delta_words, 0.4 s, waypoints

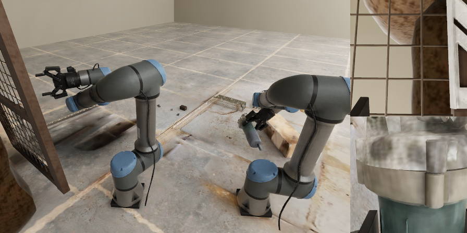R 427 713 1059, -66 75 2, 75 66 6, 71. L -614 377 905, -88 0 -47, 1 100 -1, 87. Camera 900, 0 51 86, 100 0 0

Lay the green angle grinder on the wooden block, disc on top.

R right 17 up 38 away 9 tipaway 1 close 40 L right 0 tipaway 0 open 1
